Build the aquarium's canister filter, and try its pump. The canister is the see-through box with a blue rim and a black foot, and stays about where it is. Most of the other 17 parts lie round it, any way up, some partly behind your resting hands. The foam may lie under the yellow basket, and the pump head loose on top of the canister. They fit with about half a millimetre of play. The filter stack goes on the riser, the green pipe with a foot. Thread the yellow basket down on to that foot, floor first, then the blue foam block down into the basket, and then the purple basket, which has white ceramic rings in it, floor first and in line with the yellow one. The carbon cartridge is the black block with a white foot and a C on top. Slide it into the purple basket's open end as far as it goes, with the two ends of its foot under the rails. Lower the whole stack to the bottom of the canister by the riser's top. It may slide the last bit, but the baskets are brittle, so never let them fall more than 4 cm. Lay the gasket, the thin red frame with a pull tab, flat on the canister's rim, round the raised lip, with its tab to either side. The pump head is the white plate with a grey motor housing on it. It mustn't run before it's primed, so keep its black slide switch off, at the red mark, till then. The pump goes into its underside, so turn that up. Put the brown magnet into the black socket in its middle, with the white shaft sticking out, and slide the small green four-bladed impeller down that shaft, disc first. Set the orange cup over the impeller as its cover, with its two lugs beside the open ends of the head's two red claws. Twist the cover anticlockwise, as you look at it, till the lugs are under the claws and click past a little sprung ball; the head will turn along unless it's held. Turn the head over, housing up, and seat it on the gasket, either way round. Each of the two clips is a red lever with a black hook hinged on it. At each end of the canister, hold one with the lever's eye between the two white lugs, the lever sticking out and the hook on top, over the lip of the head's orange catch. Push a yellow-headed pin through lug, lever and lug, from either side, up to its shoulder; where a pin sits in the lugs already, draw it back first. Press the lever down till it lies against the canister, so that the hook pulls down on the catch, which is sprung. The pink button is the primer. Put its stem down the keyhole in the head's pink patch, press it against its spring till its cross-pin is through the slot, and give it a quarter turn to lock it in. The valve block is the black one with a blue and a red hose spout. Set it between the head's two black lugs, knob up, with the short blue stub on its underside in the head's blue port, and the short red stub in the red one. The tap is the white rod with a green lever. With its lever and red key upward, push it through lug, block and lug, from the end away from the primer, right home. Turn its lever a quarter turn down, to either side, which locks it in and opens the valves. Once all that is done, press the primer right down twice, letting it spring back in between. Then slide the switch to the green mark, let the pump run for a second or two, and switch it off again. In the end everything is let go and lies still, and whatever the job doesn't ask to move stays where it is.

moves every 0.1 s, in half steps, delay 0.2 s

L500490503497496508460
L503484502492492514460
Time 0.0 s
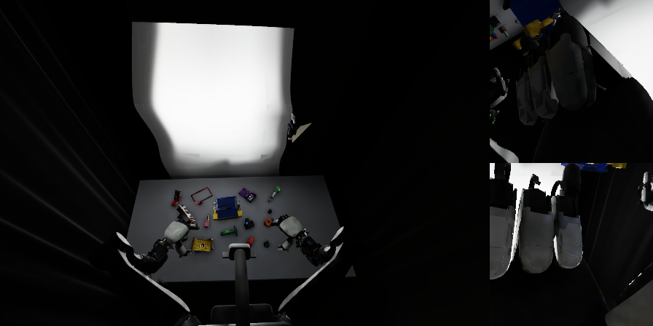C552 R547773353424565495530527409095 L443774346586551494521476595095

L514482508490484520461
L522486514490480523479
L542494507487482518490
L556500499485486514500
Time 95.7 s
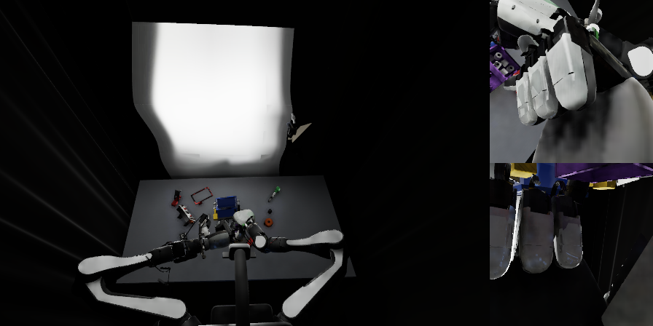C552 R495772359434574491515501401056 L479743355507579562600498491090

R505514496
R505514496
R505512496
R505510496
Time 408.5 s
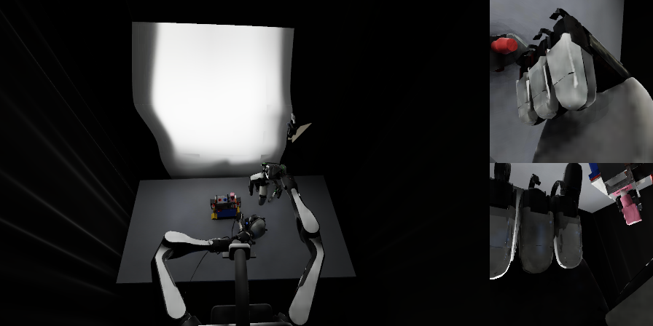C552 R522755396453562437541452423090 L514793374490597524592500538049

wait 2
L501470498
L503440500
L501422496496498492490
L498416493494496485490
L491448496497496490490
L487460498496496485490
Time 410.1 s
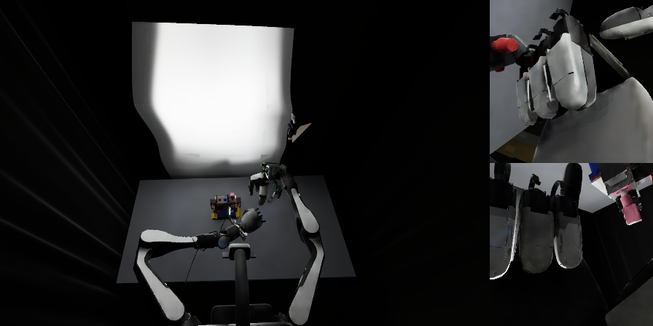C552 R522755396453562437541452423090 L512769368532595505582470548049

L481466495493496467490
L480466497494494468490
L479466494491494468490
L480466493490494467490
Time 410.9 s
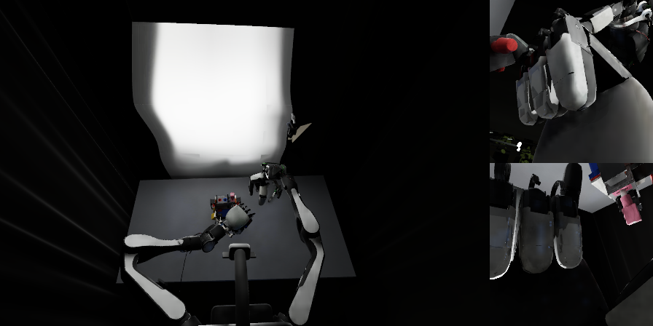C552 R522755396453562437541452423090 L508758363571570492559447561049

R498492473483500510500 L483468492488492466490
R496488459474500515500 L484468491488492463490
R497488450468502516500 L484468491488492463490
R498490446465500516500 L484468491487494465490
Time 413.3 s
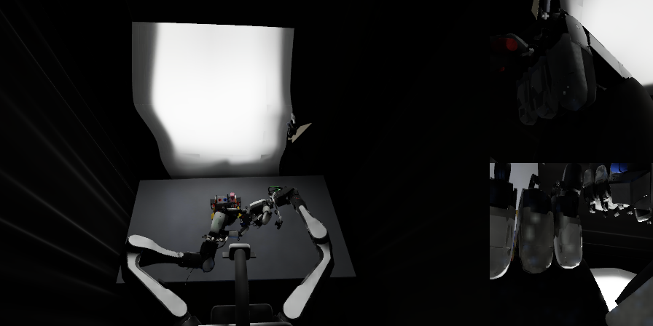C552 R516738352448453429577438484090 L506729352592462501483460590049

R500498483489500504500
R500498483489500504500
R501500486490500503500
R502502491494500501500
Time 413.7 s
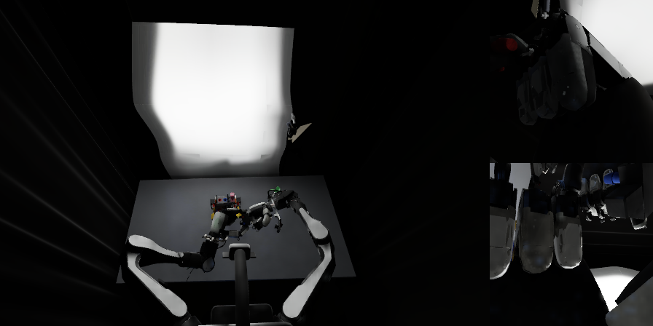C552 R516737349450445433580441489090 L506728352592462501483460590049

R502502497
hold
hold
hold
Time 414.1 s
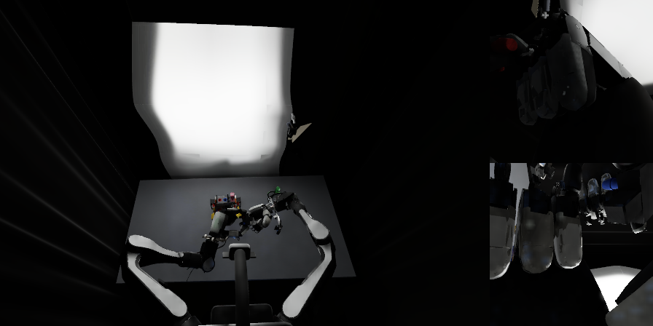C552 R516737348450443434580441490090 L506728352592462501483460590049

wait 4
R499500512493506500460
R496500522486510502460
R495504536480516503460
R496504542478518503472
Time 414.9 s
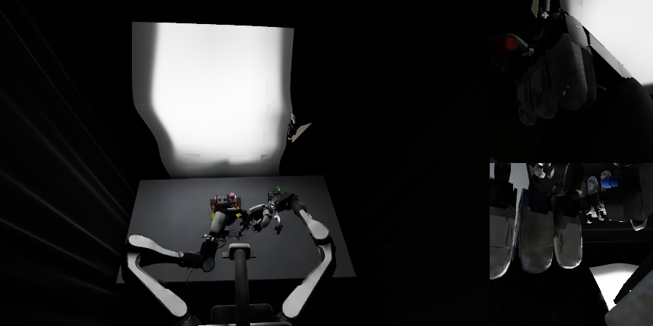C552 R516736350448440439580441490067 L506728352592462501483460590049

R497506528484512501484
R493502522487510500494
R490496523486512502500
R493498520489510502500
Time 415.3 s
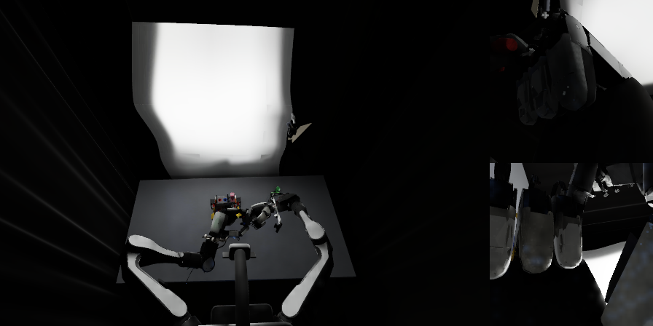C552 R516736355444433451580441490040 L506728352592462501483460590049

R486488502496504499500
R478474486
R482476487502500501462
R492478497503500502462
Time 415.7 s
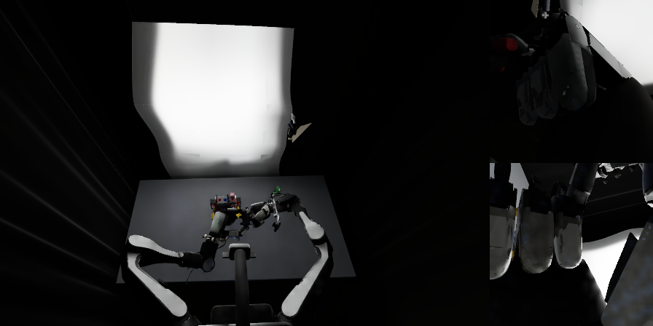C552 R514736357441430459579440490040 L506728352592462501483460590049

R498490503503502500476
R498492506503502500483
R498494506503502502483
R496494505503502502483
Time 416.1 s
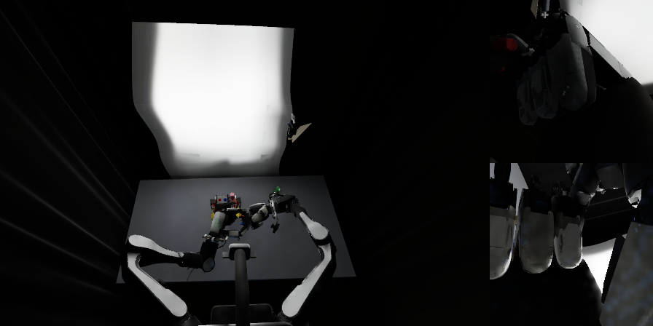C552 R512733355442430459579440491020 L506728352592461501482460590049

R498494503
R498496503
R499496504
R498498503
R499498502
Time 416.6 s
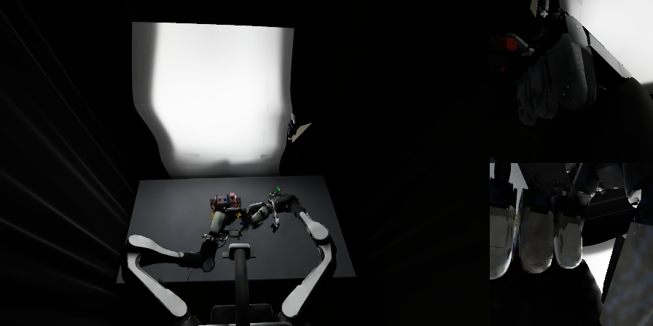C552 R512733355442430458579440491020 L505728352592461501482460590049

hold
hold
hold
L500502500500500500525
L500500500500500500525
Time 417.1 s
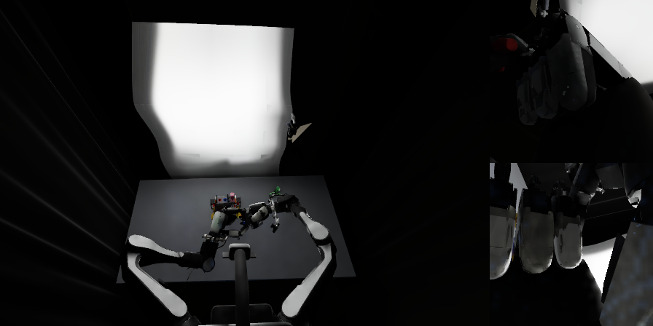C552 R512733355442430458580440490020 L505728352592461501482460590049

L500500500500500500521
L500500500500500500512
R502502497 L500500500500500500508
R502502497 L499498502501500498506
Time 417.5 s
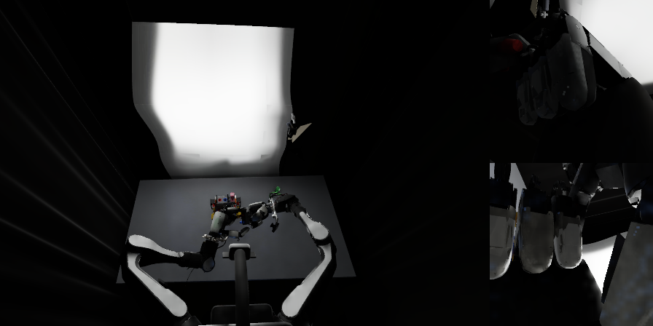C552 R512733356442430459580441489020 L506728352592462501482460590061

L499498502501500498505
hold
hold
L484508501
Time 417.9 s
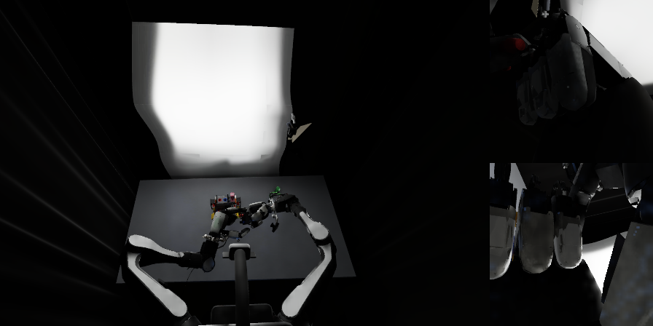C552 R512733356442430459580441489020 L506728352592461501483460590064

L469514501
L472514504
L470512507
L475508503
L475508503
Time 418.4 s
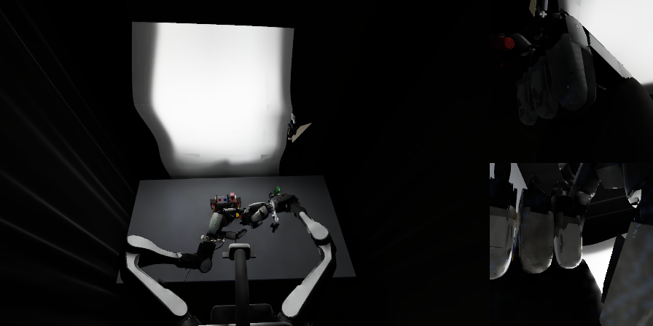C552 R512733356442430458580441490020 L502730351592460500483461590065

L476506505
L479506504
L480506503
L480506503
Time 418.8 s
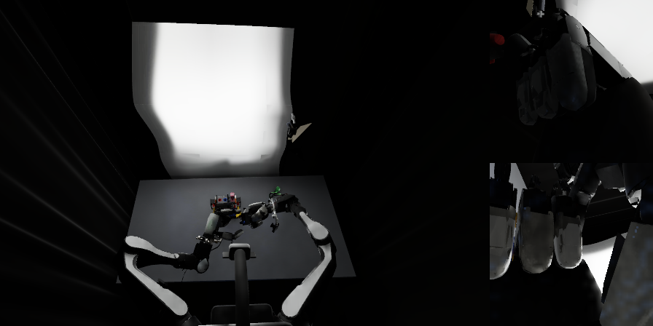C552 R512733356442430458580441489020 L498731351592460500483461590065

L482506504
L486504505
L492500504
L496498502
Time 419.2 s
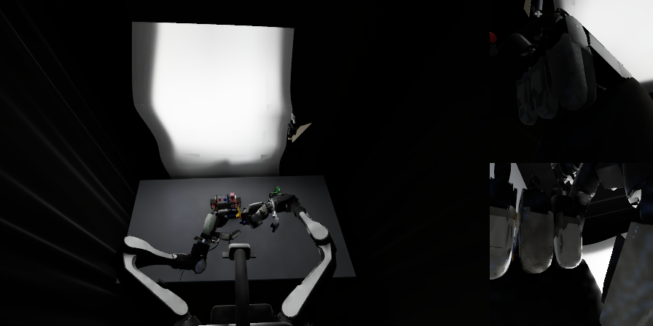C552 R512733356442430458580441489020 L496732351592460500483461590065

L496498502
hold
L496498502
hold
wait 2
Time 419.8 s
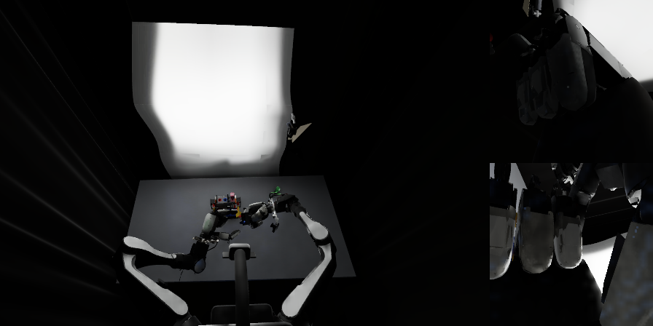C552 R512733356442430458580441489020 L495732352592461500483460590065

hold
R496502505508498493490 L490504503494496508528
R492502511514498485490 L482508507488494513528
R484498518522498481490 L465512513480492520522
R479492524527496481490 L455514519476490525513
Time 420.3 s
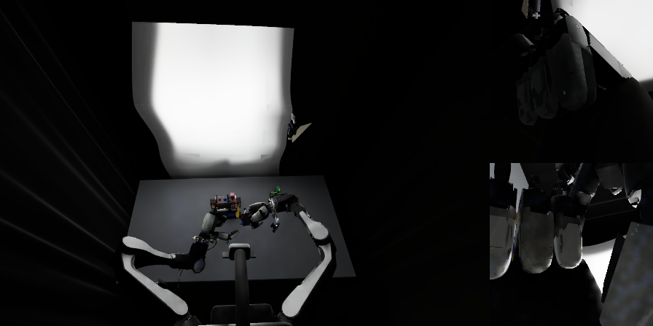C552 R512734356440433456578438489020 L494733352593464503482461591075

R475490523530496477490 L446514522477486527508
R472490524531496479490 L446512522475486526506
R472488524530494480490 L446514519474486528505
R472488524529494479490 L446514519474486528500
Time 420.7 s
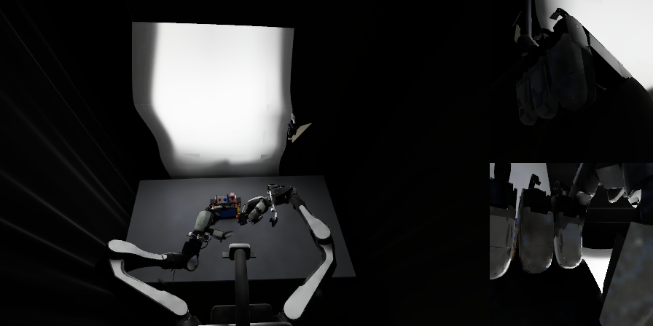C552 R509735360432453444566428480020 L486736356597481514481473594088

R473490525531494479490 L444512518475486526500
R472490524531494479490 L444512518473486525500
R470488523531494479490 L444512518475486523500
R469488521531494479490 L447512517474486521500
